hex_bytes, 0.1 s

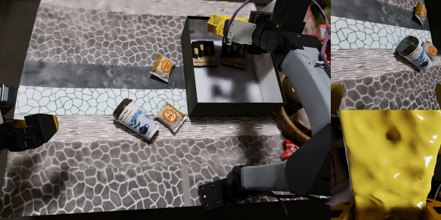R 315 512 473, 2 66 75, -1 -75 66, 54. L -225 530 170, 43 68 59, 86 -50 -6, 93. Camera 730, 12 92 37, 99 -13 0

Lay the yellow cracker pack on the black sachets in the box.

7FB8008008008008008B37F48157F98377CB8DE000
